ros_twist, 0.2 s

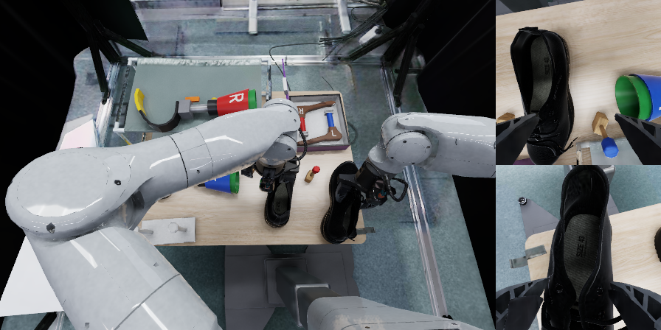R 276 -108 116, -41 12 -90, 29 96 0, 65. L 341 148 158, -9 2 -100, 17 99 0, 77. Camera 165 202 792, 32 0 -95, -1 -100 0

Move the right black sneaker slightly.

right_twist: {linear: {x: 0.026, y: -0.009, z: -0.016}, angular: {x: 0.00, y: -0.03, z: 0.63}}
right_gripper: {position: 0.024}
left_twist: {linear: {x: 0.000, y: 0.000, z: 0.000}, angular: {x: 0.00, y: 0.00, z: 0.00}}
left_gripper: {position: 0.078}
